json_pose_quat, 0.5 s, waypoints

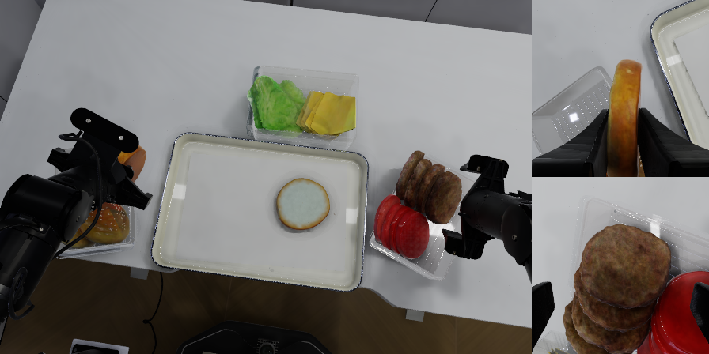R 353 -266 107, 39 1 -92, -92 10 -39, 100. L 316 277 145, 49 9 -87, -28 -93 -25, 19. Camera 142 17 755, 30 5 -95, 15 -99 0
{"right": {"position": [0.353, -0.266, 0.107], "rotation": [0.150, -0.659, 0.725, -0.130], "gripper": 0.100}, "left": {"position": [0.316, 0.277, 0.145], "rotation": [0.091, -0.952, 0.168, -0.239], "gripper": 0.019}}

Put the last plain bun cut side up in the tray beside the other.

{"right": {"position": [0.353, -0.265, 0.107], "rotation": [0.150, -0.659, 0.725, -0.129]}, "left": {"position": [0.321, 0.191, 0.120], "rotation": [0.236, -0.843, 0.404, -0.267], "gripper": 0.018}}
